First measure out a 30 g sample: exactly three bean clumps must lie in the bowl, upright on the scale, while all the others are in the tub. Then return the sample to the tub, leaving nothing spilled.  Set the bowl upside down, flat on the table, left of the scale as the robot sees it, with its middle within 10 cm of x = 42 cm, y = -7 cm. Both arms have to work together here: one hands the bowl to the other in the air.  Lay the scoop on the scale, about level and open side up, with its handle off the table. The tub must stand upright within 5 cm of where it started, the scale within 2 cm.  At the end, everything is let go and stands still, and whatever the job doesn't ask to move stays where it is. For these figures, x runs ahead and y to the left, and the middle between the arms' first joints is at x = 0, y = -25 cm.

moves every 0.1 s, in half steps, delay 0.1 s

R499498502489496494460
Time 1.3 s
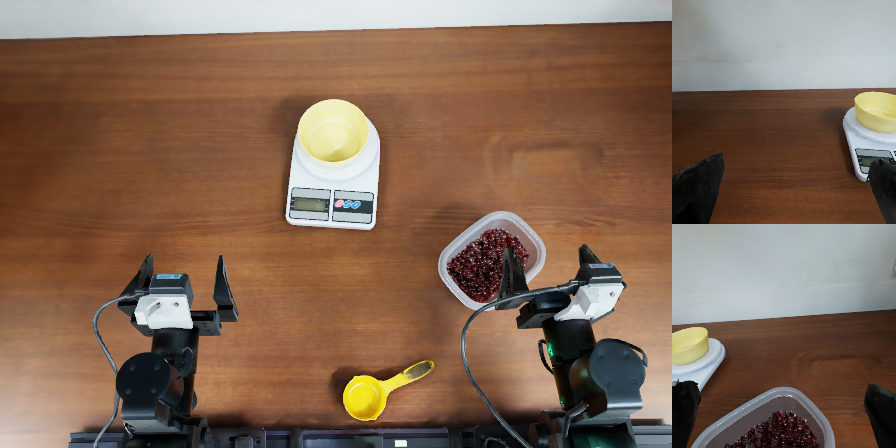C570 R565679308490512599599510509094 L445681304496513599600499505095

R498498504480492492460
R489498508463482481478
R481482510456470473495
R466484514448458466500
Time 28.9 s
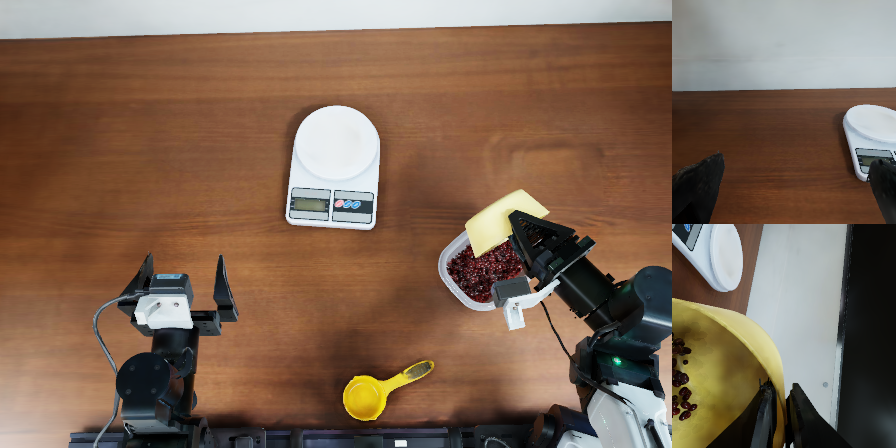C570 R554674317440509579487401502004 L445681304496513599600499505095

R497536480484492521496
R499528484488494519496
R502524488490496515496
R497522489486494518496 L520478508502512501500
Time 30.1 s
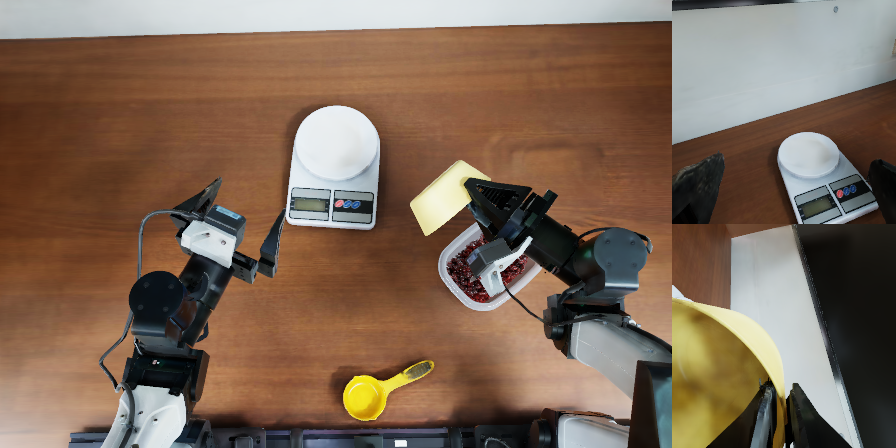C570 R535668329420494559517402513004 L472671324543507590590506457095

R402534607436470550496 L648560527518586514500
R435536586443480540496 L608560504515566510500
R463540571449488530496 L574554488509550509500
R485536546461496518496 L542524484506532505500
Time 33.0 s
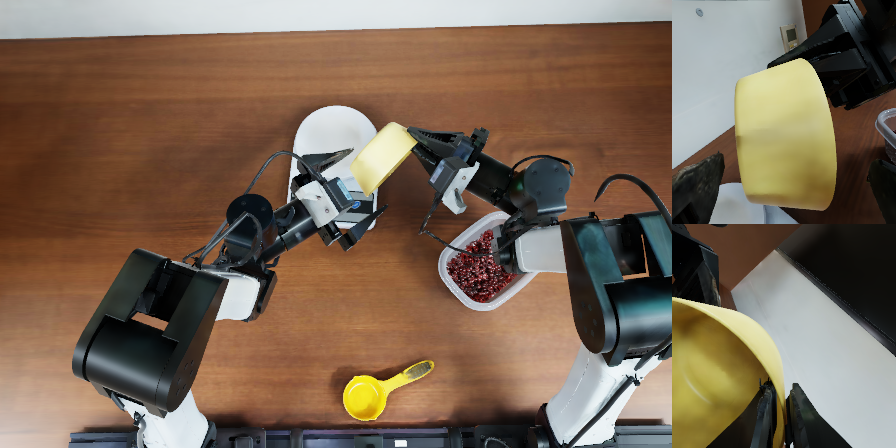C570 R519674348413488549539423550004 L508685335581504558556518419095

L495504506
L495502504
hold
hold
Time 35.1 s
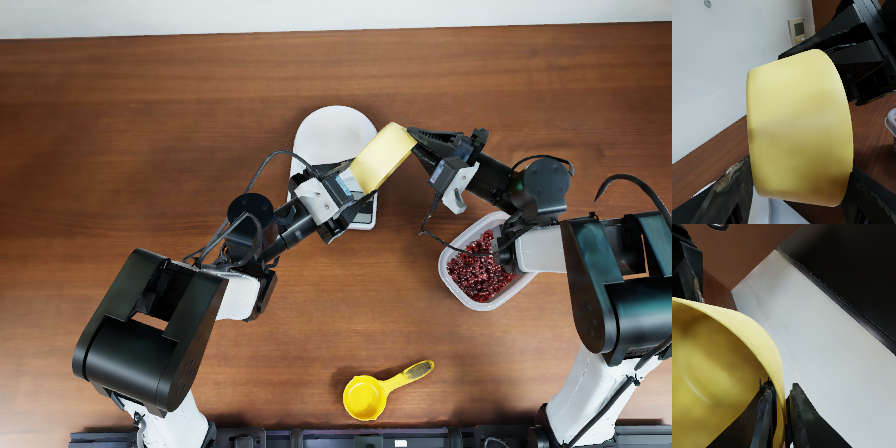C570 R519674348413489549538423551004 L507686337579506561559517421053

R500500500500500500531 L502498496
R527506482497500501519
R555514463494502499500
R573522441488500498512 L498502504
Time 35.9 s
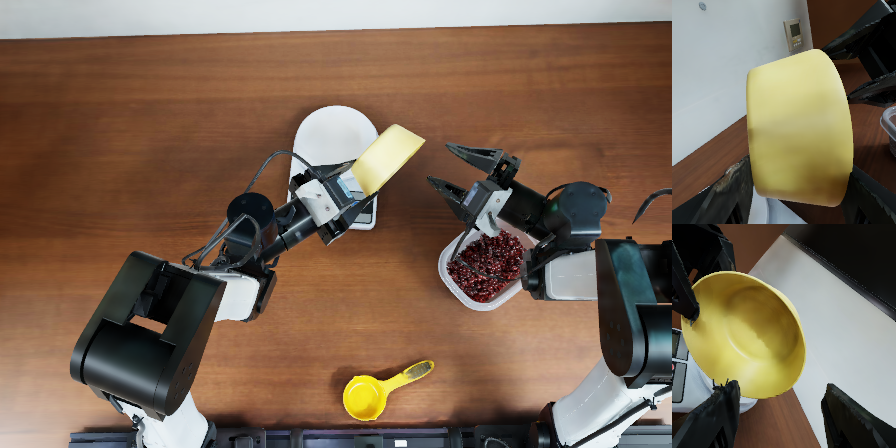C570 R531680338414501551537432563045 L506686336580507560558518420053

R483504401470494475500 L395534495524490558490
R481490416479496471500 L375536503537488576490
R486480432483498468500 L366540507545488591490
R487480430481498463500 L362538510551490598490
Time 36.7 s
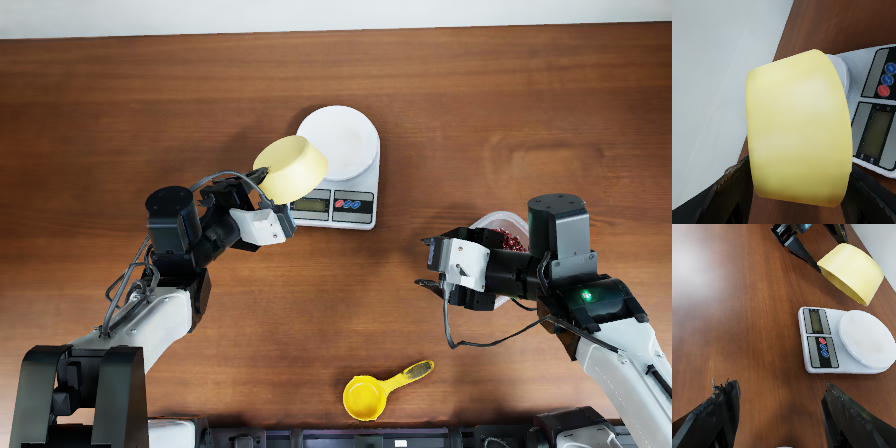C570 R524685301423559524509473596045 L468695337550538577529577443053

R502544404488478392500 L392584505526492585490
R509548417493478391500 L427592510517496563490
R514546426498482391500 L450600510507496544490
R515550449505492412500 L468594506499496524490
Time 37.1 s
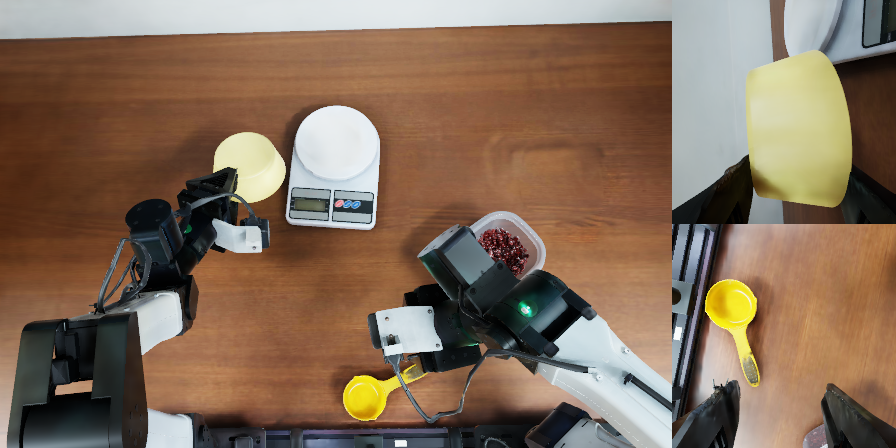C570 R521691277467594497473494596045 L454702341533537587495592462053

R510560467510498433500 L477594497491494513490
R507560490510506463500 L480574490488492505490
R497552505509508482500 L481552488490492502490
R502534510508510493500 L484534487491494500490
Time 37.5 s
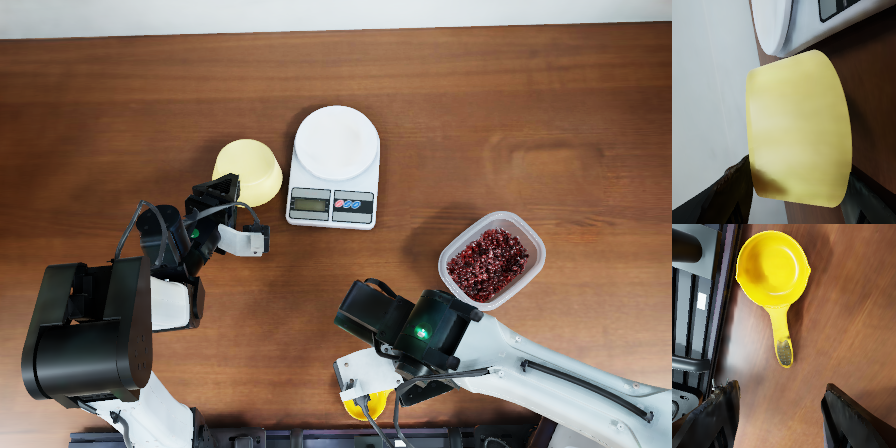C570 R520700270499600497464502593045 L452711343530538587487592464053

R516526499502508492500 L486534488491494500490
R521518495499506493500 L486534488489494499490
R516516495498506495500 L485534485489494499490
R516514495498506495500 L486526488492494498490
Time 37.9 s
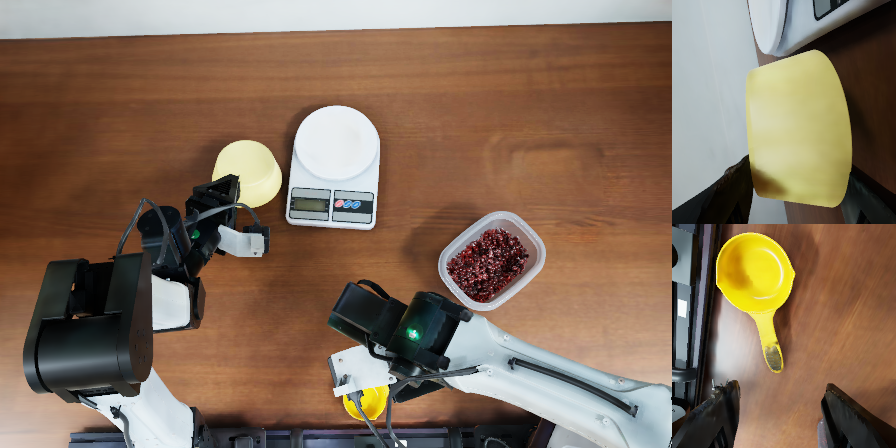C570 R519702272500600500466500594045 L452712343530539587487592463053

R516514495498504495500 L490516493494496499490
R513510496498504495500 L495508497
R508506497
R504504500
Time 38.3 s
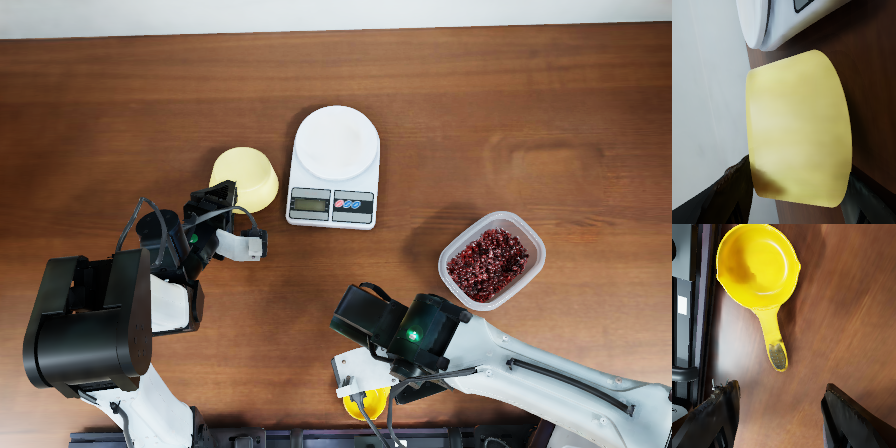C570 R520703271502600499467501594045 L451714342528542587488591460053

R503502499
hold
hold
R497506501497502514500 L502500501500500500514
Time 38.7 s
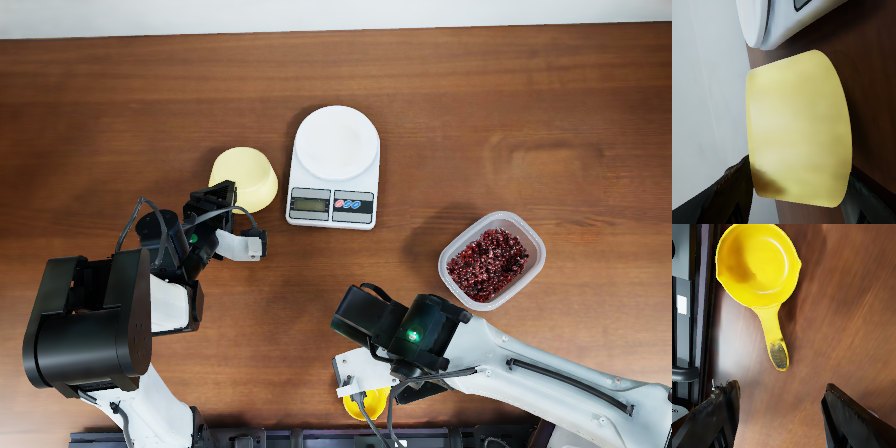C570 R521703271502600499468501595045 L450714342528542587488591460053

R493510501494504529500 L502500501500500500510
R487528491487498547500 L502500501500500500517
R479538480479492561500 L502500501500500500509
R486558466478484547500 L499490484503502499505
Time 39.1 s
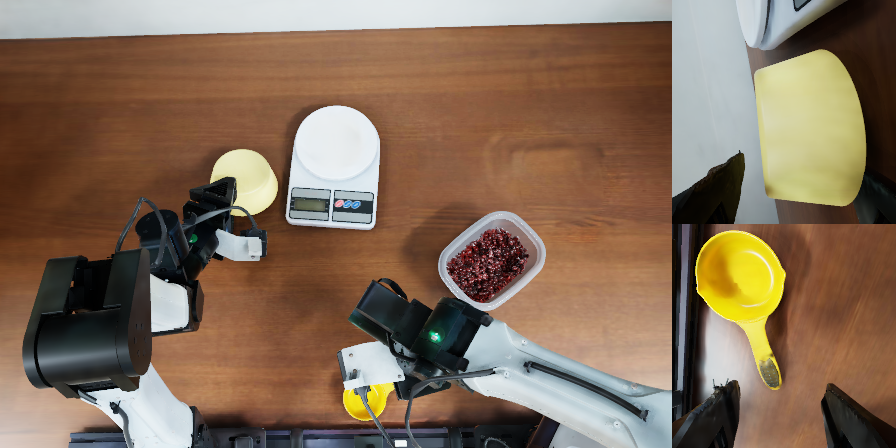C570 R519709273486599500472496596045 L450715342528542587488591460070

R490568459479480527500 L497478467507504499500
R491560466485482515500 L491468448504502493500
R496552478489488508500 L490448445505502491500
R497528485493492505500 L491414444502498479500
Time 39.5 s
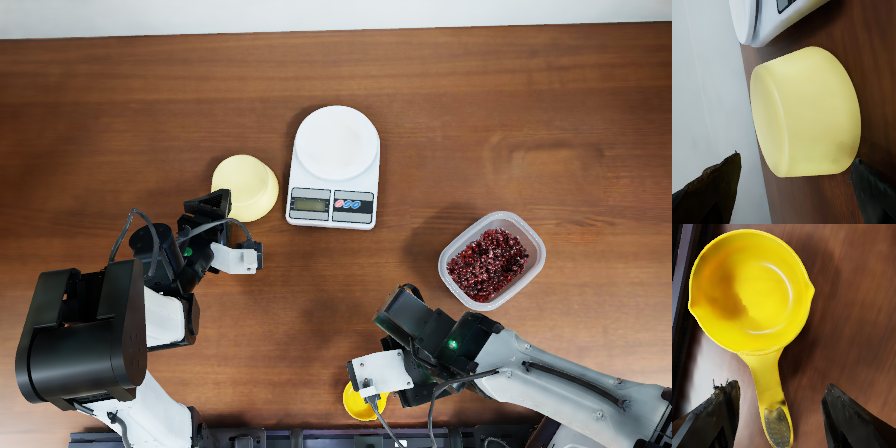C570 R519720269472596492467499595045 L448715335526544586490590457072

R496510491495494506500 L495388444500494469500
R494498495496494507500 L494388463504492471500
R493496496497494505500 L495410479506492476500
R495496497497496505500 L498454490502496483500
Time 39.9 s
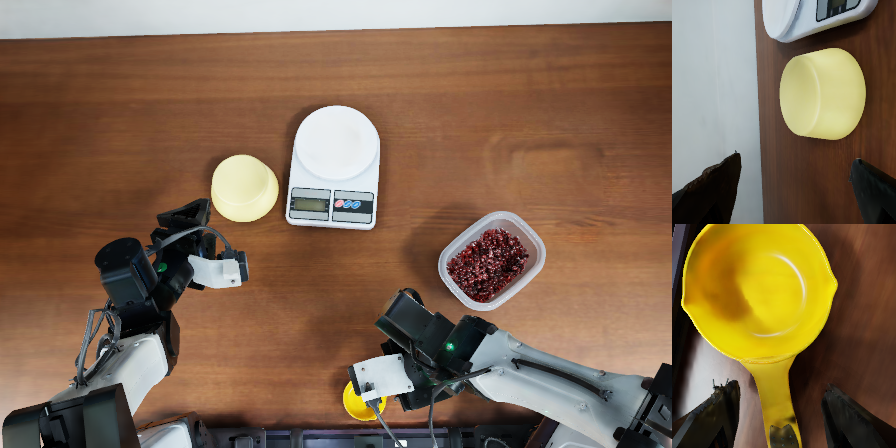C570 R519723268472596490466500594045 L445702325526545586504588453072

R495496497497496505500 L503464504507500490500
R495496497497496505500 L504470509509502496500
R495496497 L505474507508504497500
R496498500499498502465 L505474507508504497500
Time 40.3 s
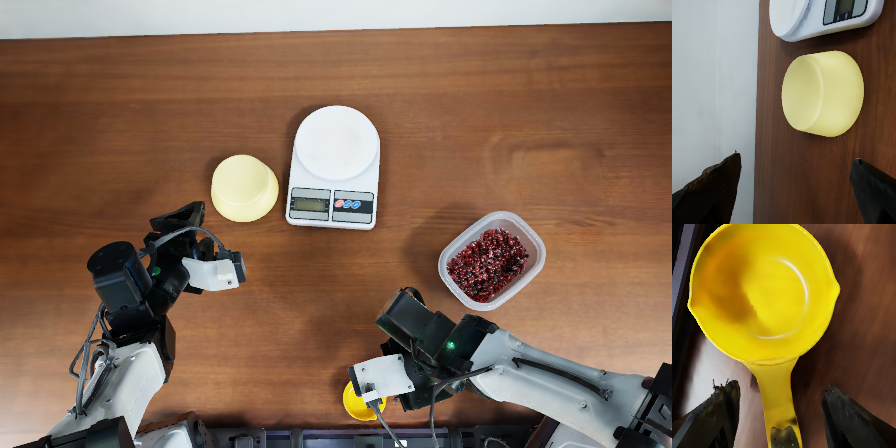C570 R518723267471595488465501594045 L445700324526545586510587451072

R497498501500500500465 L504474509508504497500
R499500502500500500484 L503476508507504499500
R499500502500502500493 L501480507506502501500
R487458511504502505493 L501484507
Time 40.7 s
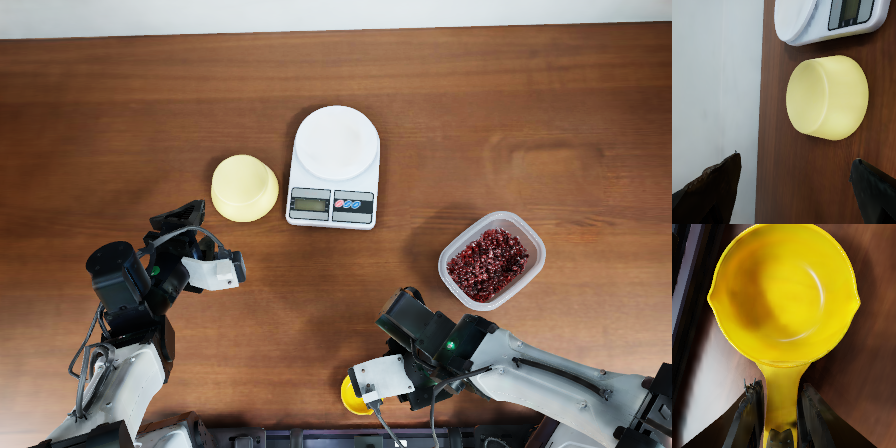C570 R518723267470595488464501593018 L445699324527543586511588453072

R476416521508502511493 L500492504
R466378543511510513490
R459360567513520514490
R474408559506524505504
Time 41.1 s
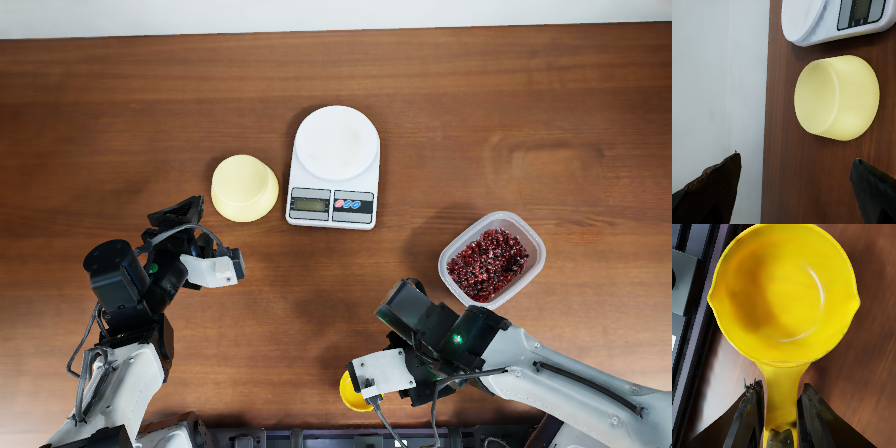C570 R517712269470595488466501594018 L445697325527541587510589455072

R490460546498526499500
R501490525497520496490
R500494513497512496490
R495488509501508498504
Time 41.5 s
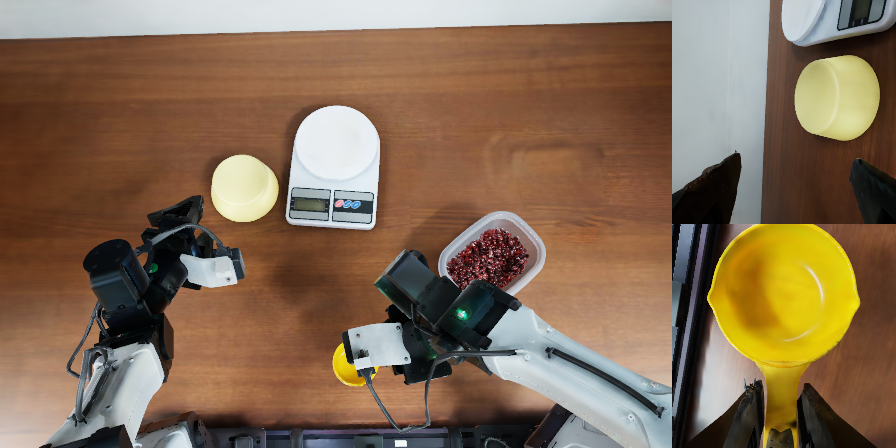C570 R516706275469594491475501597018 L445697325527541587510589455072

R494488511501506498500
R494486511503506499490
R494486512503506499490
R494488511504504500504
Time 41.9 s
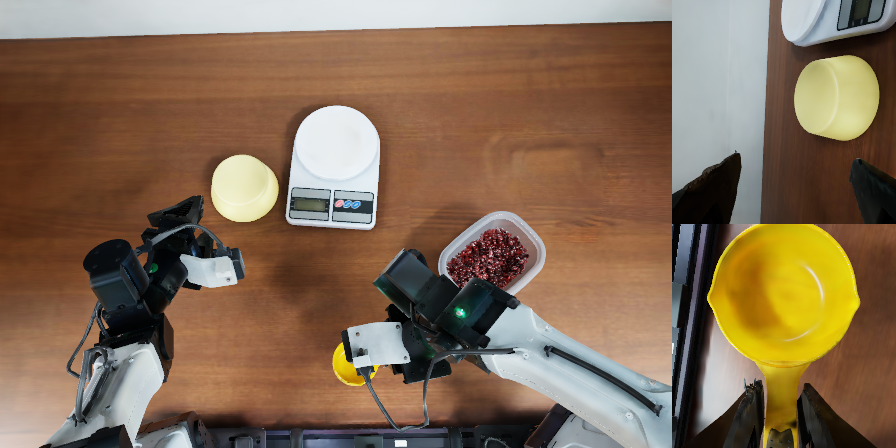C570 R516705275469595490476502597018 L445697325527541587510588455072

R496494507
hold
R500498500500500500490
hold
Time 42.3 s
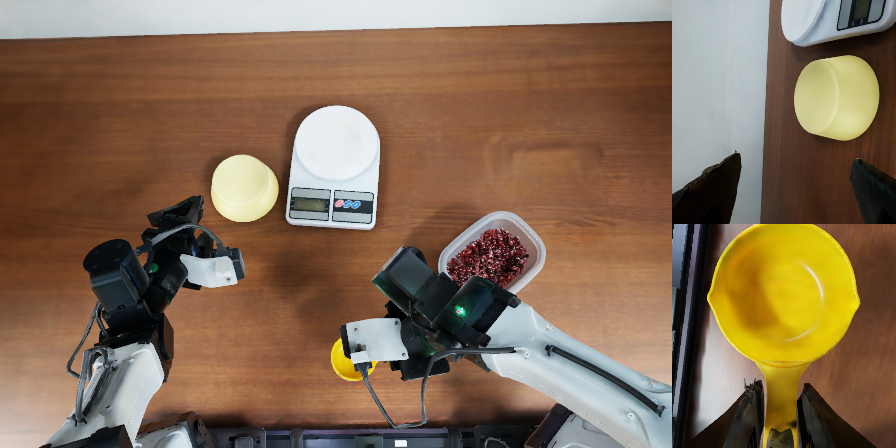C570 R515705276469595492478501597018 L445697325527541587510588455072

R498498499500500500504
hold
R500500500500500500490
hold
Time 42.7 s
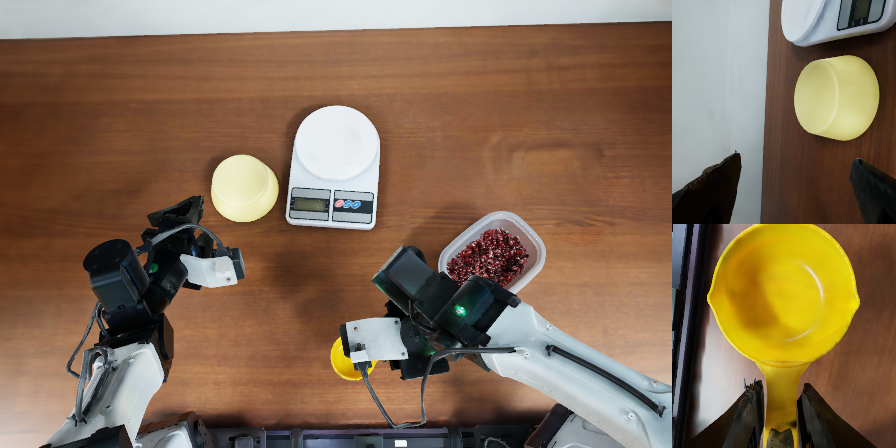C570 R515704276469595492478501598018 L445697325527541587510588455072

R500500500500500500504
R493498519501504503500
R487498538503510504490
R479498575503522504490
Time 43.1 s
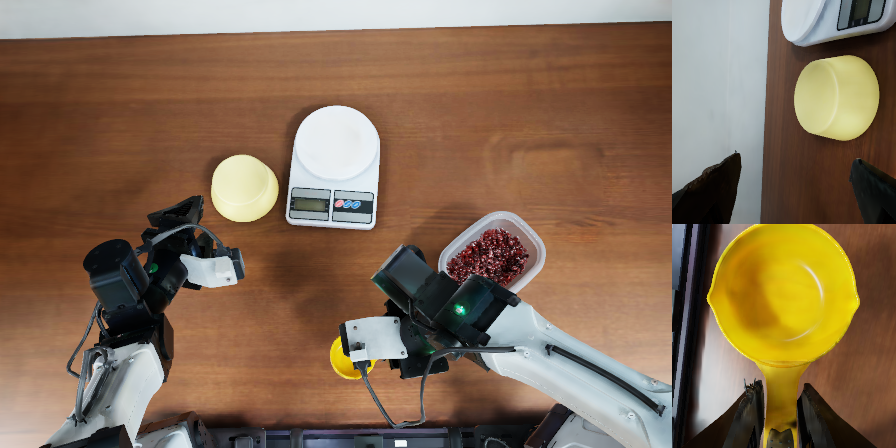C570 R515704277469595493479500598018 L445697325527541587510588455072

R474498602504534502504
R470498628502544501500
R469498642502550501500
R471500652500556500490
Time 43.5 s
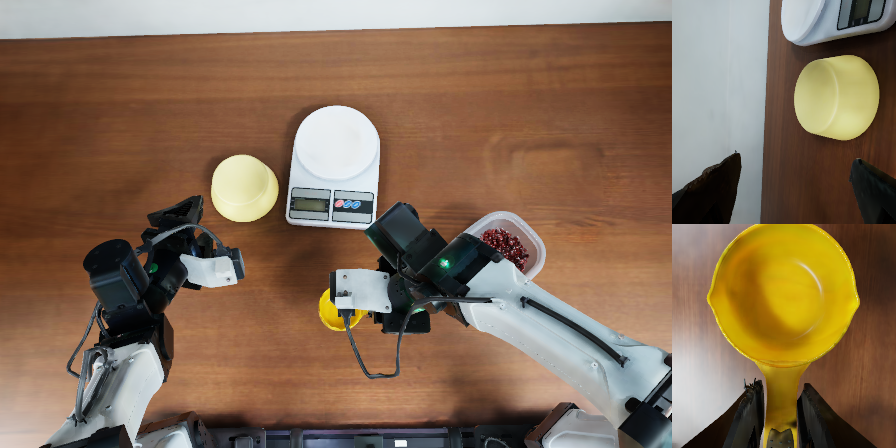C570 R510703294467594500496499600018 L445697325527542587510588454072

R474502651498558499490
R476504647496558498504
R478506642495560497500
R480506643495560497500
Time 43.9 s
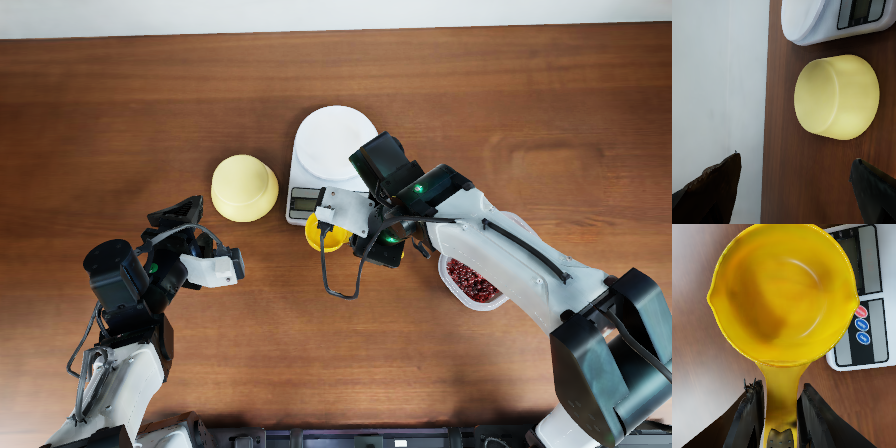C570 R504702320468594510525499597018 L445697325527542587510588454072

R478506646496562498490
R478506651498562499490
R478508651498562499504
R481514641498558499500
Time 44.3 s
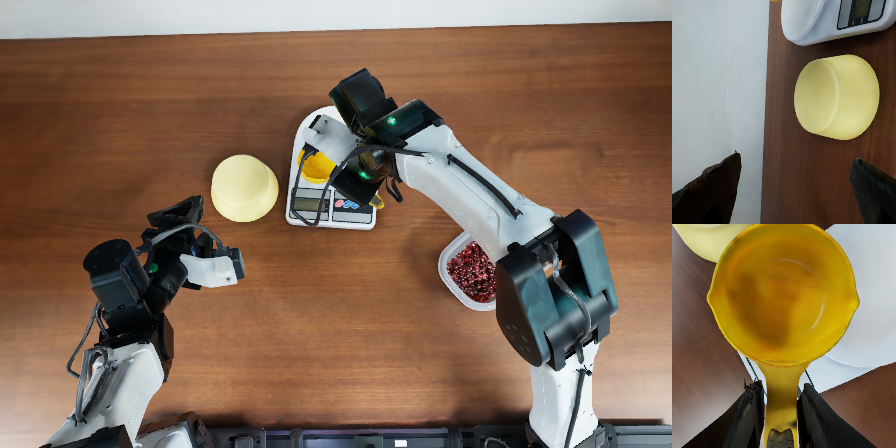C570 R498702344473595517552500585018 L445697325527542587510588454072

R485520629499554497490
R490540598500542500490
R491556574505532503504
R503566533500520500500
